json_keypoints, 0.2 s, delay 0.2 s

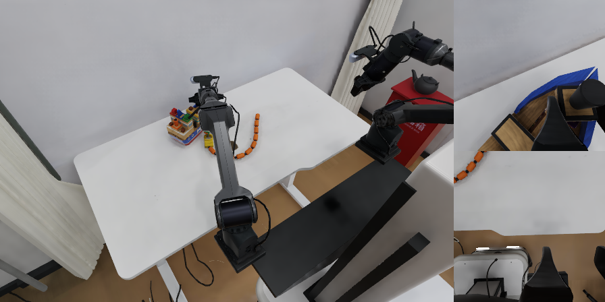R 127 -311 323, 30 -2 -95, -5 -100 1, 49. L 604 22 115, 65 -32 -69, -44 -90 0, 42. Camera -257 508 932, 53 -37 -77, -57 -82 0
{"right": {"points": [90.1, -308.2, 437.6, 128.3, -276.4, 323.1, 125.1, -345.4, 323.6]}, "left": {"points": [526.5, 60.6, 197.5, 590.7, -5.5, 114.7, 618.0, 50.0, 114.6]}}

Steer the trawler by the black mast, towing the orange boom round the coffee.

{"right": {"points": [90.4, -308.4, 437.4, 128.5, -276.2, 322.8, 125.2, -346.0, 323.4]}, "left": {"points": [525.3, 59.8, 199.5, 602.6, 11.1, 121.2, 611.4, 29.1, 121.2]}}
